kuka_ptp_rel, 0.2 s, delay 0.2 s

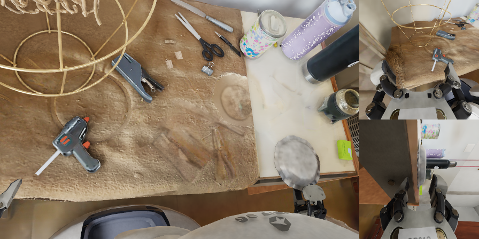R joints 28 72 -73 -93 -145 50 -21, 185 -401 4, 100 2 -1, 1 0 100, 52. L joints 155 -83 -120 -130 68 -36 4, 251 339 154, 92 -28 -27, -29 -96 1, 126. Camera 148 188 719, 30 -32 -90, -10 -95 30

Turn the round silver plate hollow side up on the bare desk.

R: PTP_REL {A1 -0.10, A2 0.07, A3 -0.02, A4 -0.17, A5 0.02, A6 -0.31, A7 -0.02}
R: GRIP(9.6)
